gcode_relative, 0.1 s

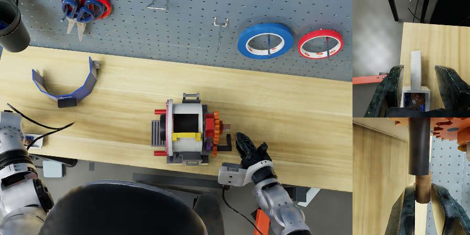R 249 -149 73, 76 45 -47, 50 7 87, 15. L 178 429 47, -5 55 -83, 100 9 -1, 35. Camera 105 -19 811, 23 3 -97, 14 -99 0

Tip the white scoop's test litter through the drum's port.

T1 G91 G1 X0.0 Y0.0 Z0.0 A0.0 B0.0 C0.0 S8.8
T2 G91 G1 X-0.7 Y0.0 Z-3.6 A0.0 B0.0 C0.0 S34.7
